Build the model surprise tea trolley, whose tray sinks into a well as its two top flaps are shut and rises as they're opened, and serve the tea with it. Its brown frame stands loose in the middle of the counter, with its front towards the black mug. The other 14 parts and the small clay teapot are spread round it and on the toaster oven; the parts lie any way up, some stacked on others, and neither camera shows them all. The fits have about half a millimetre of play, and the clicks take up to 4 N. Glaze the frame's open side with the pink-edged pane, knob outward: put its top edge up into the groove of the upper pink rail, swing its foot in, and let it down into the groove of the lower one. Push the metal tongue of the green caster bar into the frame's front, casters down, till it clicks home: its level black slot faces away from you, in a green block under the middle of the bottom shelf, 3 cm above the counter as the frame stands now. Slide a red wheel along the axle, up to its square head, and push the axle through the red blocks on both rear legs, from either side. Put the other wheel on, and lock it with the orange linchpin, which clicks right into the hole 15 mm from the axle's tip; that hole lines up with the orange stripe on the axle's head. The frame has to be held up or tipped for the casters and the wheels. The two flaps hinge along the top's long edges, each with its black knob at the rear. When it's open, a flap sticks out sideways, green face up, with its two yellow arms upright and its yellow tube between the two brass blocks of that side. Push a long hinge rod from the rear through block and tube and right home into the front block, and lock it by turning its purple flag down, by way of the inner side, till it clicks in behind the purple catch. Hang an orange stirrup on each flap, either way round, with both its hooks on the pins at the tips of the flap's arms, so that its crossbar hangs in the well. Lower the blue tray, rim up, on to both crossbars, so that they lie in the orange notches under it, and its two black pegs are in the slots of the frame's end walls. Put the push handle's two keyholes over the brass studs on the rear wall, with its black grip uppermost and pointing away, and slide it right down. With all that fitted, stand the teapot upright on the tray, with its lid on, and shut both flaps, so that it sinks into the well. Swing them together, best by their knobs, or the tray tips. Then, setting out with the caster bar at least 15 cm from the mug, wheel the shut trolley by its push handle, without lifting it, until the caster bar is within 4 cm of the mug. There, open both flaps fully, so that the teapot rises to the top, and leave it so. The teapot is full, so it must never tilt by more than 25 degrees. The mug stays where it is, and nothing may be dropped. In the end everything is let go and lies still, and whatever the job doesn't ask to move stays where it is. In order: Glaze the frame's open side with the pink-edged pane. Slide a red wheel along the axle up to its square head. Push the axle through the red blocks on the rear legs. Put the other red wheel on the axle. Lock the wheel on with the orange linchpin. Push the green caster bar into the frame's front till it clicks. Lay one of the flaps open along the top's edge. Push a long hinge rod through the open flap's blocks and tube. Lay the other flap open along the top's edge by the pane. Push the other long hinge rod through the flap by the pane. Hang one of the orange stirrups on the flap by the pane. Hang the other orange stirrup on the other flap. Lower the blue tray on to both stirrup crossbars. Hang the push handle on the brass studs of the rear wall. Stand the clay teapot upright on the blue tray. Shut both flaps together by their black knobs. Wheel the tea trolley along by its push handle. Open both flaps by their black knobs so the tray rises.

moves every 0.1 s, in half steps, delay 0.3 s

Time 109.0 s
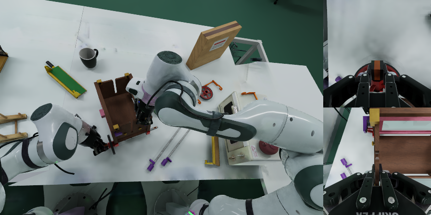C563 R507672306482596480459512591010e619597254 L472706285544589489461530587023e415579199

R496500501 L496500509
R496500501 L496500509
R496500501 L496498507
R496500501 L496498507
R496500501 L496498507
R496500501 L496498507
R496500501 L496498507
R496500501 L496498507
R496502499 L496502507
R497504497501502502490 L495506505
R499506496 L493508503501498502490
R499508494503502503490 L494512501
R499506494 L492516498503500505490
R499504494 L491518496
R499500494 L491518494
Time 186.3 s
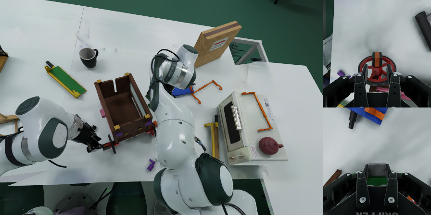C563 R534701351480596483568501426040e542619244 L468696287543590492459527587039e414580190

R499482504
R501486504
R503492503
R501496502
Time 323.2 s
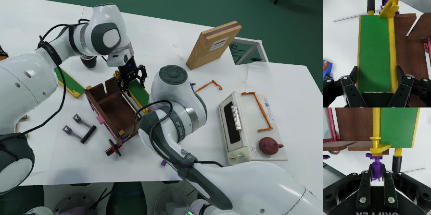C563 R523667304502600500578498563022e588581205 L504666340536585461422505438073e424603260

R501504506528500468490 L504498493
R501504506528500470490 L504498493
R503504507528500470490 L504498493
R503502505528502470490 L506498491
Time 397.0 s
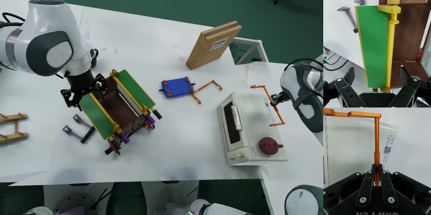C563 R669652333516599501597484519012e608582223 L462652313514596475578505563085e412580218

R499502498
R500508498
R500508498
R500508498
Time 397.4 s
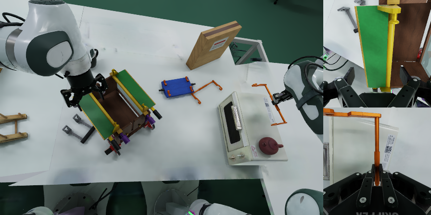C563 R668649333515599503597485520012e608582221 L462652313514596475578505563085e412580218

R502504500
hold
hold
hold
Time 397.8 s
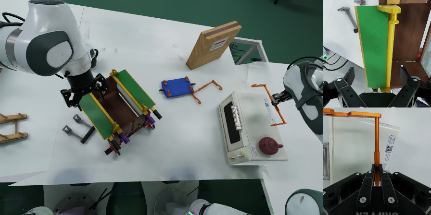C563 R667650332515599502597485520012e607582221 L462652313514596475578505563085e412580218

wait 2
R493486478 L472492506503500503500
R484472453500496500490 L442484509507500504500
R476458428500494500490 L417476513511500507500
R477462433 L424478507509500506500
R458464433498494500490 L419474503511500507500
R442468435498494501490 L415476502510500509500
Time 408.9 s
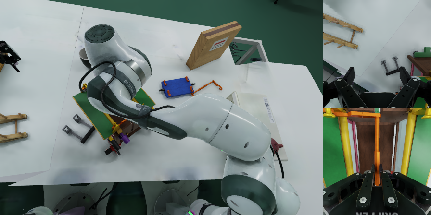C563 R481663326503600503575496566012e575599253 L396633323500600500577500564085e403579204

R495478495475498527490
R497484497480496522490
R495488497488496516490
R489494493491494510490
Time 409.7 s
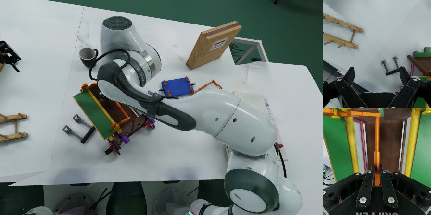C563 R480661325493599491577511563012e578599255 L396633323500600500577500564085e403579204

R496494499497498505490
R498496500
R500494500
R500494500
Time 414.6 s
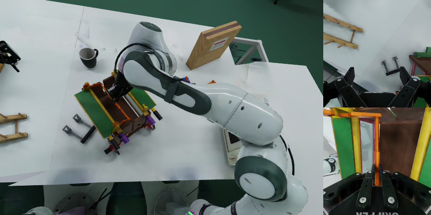C563 R480665325468590472568543559011e587600259 L396633323500600500577500564085e403579204

R502502500
R503502503
R503502503
R503500505
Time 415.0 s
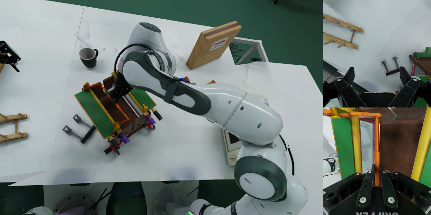C563 R480666325468590472568543559012e586600259 L396633323500600500577500564085e403579204

R503500505
R503500505
R507500506500504498490
R511500507499508498490
R509500506499508498490
R507498504499506498490
R504494501
R502492500
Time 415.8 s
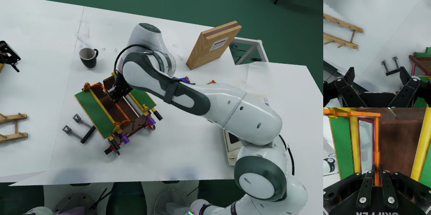C563 R480667325469591472569542559012e586600259 L396633323500600500577500564085e403579204

R502492500
R502492500
R502492500
R502492500
R501492502
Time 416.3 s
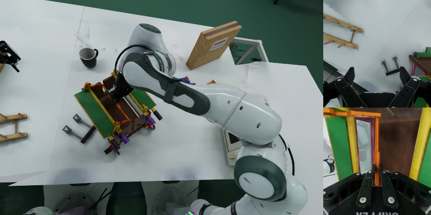C563 R481667325469591472570542558011e586600259 L396633323500600500577500564085e403579204

R501492502
R501492502
R501492502
R502492500
R502492500
R500492500
R500492500
R500492500
R500494500
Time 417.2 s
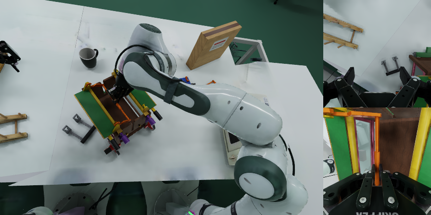C563 R481667326469591472571542557011e586600259 L396633323500600500577500564085e403579204

R500494500
R500494500
R500494500
R500496500
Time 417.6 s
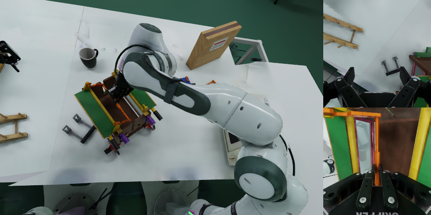C563 R481667326469591472571541557012e587600259 L396633323500600500577500564085e403579204

hold
hold
hold
hold
R497504497494500507490
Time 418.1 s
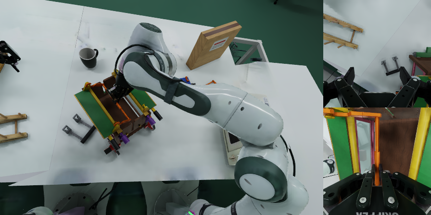C563 R481666326469591473571541557012e587600259 L396633323500600500577500564085e403579204

R493508494488500516490
R490512491483500521490
R488518491479498526490
R487518493486498523490
R487516495492496517490
R487512495497496512490
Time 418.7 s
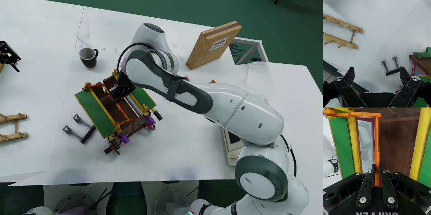C563 R481666325464588468570548553012e588600259 L396633323500600500577500564085e403579204

R485510494500496510490
R485510494500496508490
R486510497500496508490
R490510498498498508490
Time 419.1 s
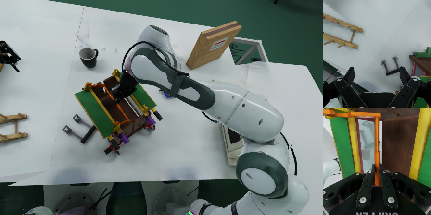C563 R481667325461585465568553551011e589601260 L396633323500600500577500564085e403579204

R492510498
R494508499
R494508499
R494506499
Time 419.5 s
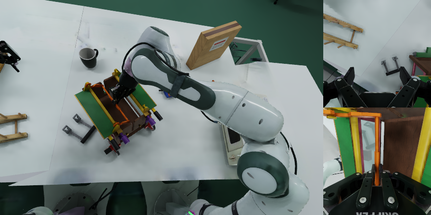C563 R480667324458583464565555552011e590601261 L396633323500600500577500564085e403579204

R496504499
R497504497
R497504497
R499504498
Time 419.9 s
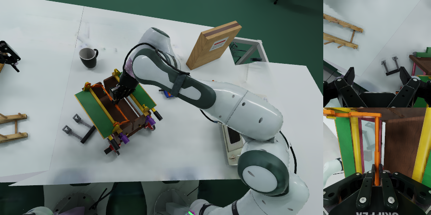C563 R480668325457583464564556552011e590601261 L396633323500600500577500564085e403579204

R499504498
R499504498
R499504498
R500504498
hold
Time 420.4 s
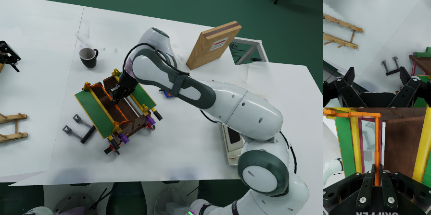C563 R480668324457583464564556552011e590601261 L396633323500600500577500564085e403579204

hold
hold
hold
hold
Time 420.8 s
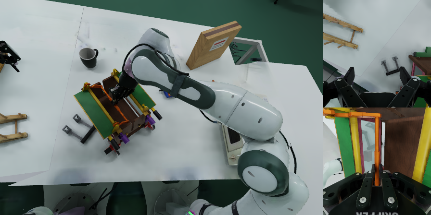C563 R479668324457583464564556552011e590601261 L396633323500600500577500564085e403579204

hold
R502502500500500498522
R502502500500500498522
R502502500500500498522
R503498505500500498513
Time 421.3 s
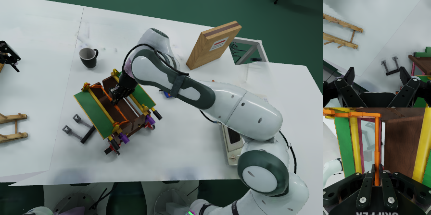C563 R479668324457583464564556552011e590601261 L396633323500600500577500564085e403579204

R505492512
R507490512
R505490512
R506492510
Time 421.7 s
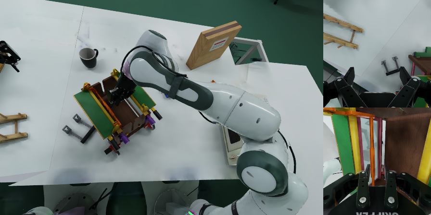C563 R479669323458583463565556552033e590601261 L396633323500600500577500564085e403579204

R503494505
R502496499
R501498496
R520462511
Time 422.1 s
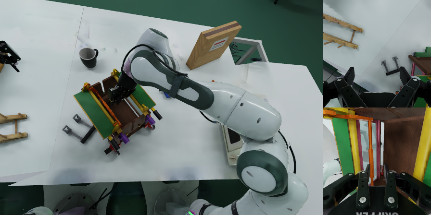C563 R479668325458583464565555552033e590602261 L396633323500600500577500564085e403579204

R537424527
R557396544499504498500
R570384552499510496500
R577410549496516489500
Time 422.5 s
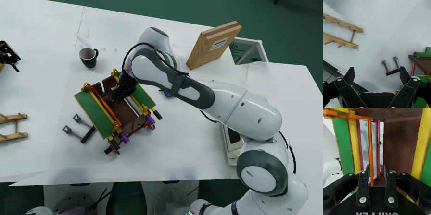C563 R481666325459583464565555552033e590602261 L396633323500600500577500564085e403579204

R580436544497518487500
R579460539495520485500
R580474537495522485500
R581480538496522483500
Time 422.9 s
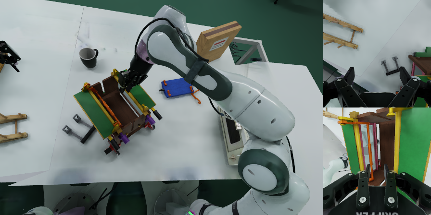C563 R491652333459584465569554548033e592601262 L396633323500600500577500564085e403579204

R582480536496522483500
R584482536496522483500
R584484536496524483500
R581486538495524485500
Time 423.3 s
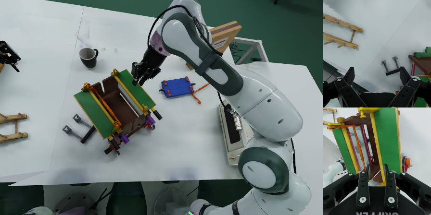C563 R504648340463587467579549538033e593602262 L396633323500600500577500564085e403579204

R581490538497524485500
R581492538497522485500
R581494538497522485500
R581496540497522485500
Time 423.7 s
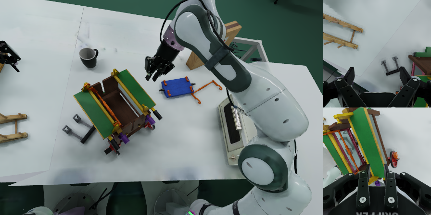C563 R519646347467589470588541525033e595602263 L396633323500600500577500564085e403579204

R579500541497524487500
R576502543497524487500
R576506545496524489500
R576510545496524489500
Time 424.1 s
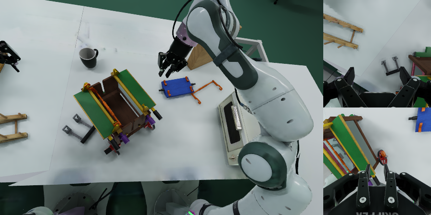C563 R532645352472592472593533516033e596603264 L396633323500600500577500564085e403579204

R573512546496524489500
R573514546496524489500
R573516546498524489500
R571516548498524491500
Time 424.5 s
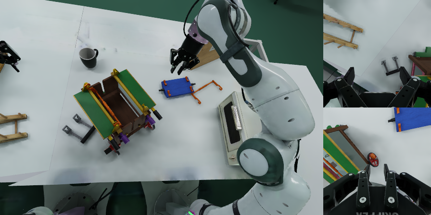C563 R547645359477594475597524501033e598605266 L396633323500600500577500564085e403579204

R571520548498524491500
R571522548498524489500
R571526548500524490500
R567530549500524490500
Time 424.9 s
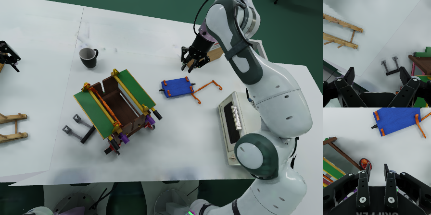C563 R560647365480595477598517488033e600608269 L396633323500600500577500564085e403579204

R567534549500524490500e499548537
R565534548500522490500
R565540548500524490500
R563544548502524490500e502552535
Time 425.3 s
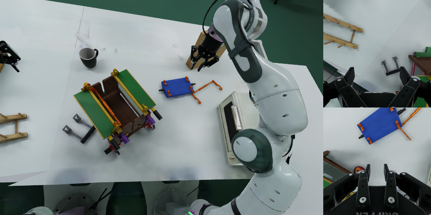C563 R572650371484597480597511476033e601612272 L396633323500600500577500564085e403579204

R563548548502524492500e504552534
R561552547504524493500
R562556550504524493500
R560560549506524491500
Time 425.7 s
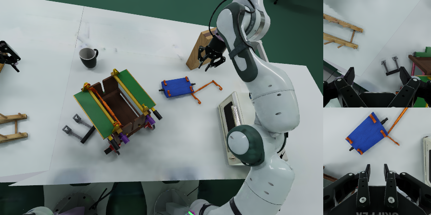C563 R585656377489598481593503463033e602619277 L396633323500600500577500564085e403579204

R558566551506524491500e518520510
R554574548508526492500e522508503
R553576544506526491500e522504501
R549584536506526491500e524490493
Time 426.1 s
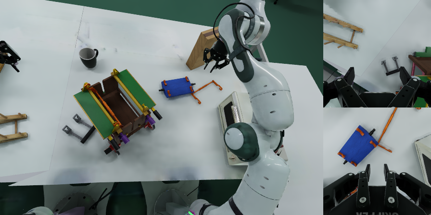C563 R596663382492598484587499451033e604623279 L396633323500600500577500564085e403579204

R546588531504524491500
R541592526504524491500
R534596520504524491500
R529600517506524491500
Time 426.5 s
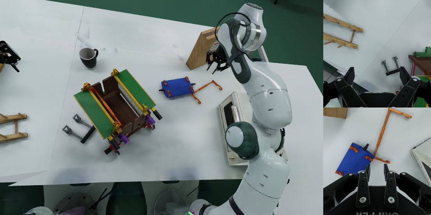C563 R604672388495599487580496440033e607625280 L396633323500600500577500564085e403579204

R522598511506522491500
R514574503504516493500
R507560496503514495500
R504548493503512495500
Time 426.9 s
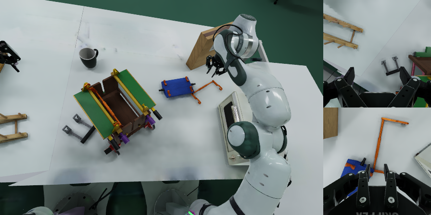C563 R610686392499599490571494430033e609625280 L396633323500600500577500564085e403579204

R502544492503512495500
R500540490503510497500
R500536490503508497500
R498530489503506497500
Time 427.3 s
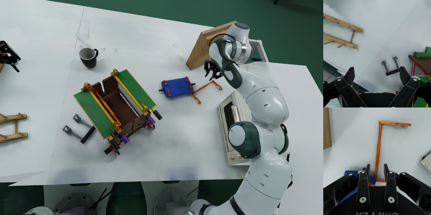C563 R612696394502600491564492423033e610624280 L396633323500600500577500564085e403579204

R498526489
R498524491502504499500
R498524491
R498524491502504499500
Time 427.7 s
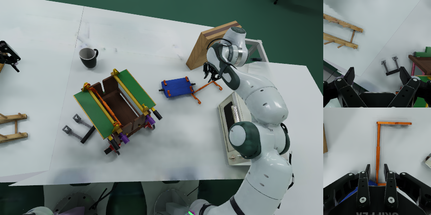C563 R612700394503600492560492421033e610624279 L396633323500600500577500564085e403579204

R498518491
R496514491
R496508491
R494506492
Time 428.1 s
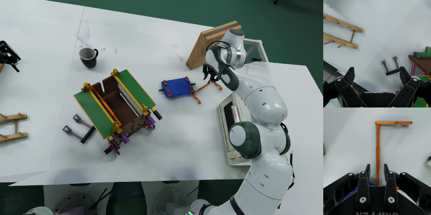C563 R613702394504600492558491419033e610624279 L396633323500600500577500564085e403579204

R496506493
R496506493
R496506491
R496506491
